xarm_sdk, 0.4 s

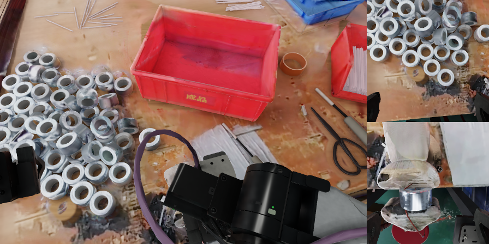R 161 -44 205, 18 2 -98, 8 -100 0, 90. L 273 289 311, 46 -1 -89, -1 -100 1, 90. Camera 100 37 702, 46 -9 -88, -20 -98 0
right.set_servo_cartesian([161.2, -43.7, 205.5, -179.8, -10.6, 4.4])
right.set_gripper_position(850)
left.set_servo_cartesian([272.6, 289.4, 310.8, 179.6, -27.5, -0.3])
left.set_gripper_position(850)

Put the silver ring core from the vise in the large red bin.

right.set_servo_cartesian([150.6, -29.1, 182.8, -180.3, -9.7, 3.0])
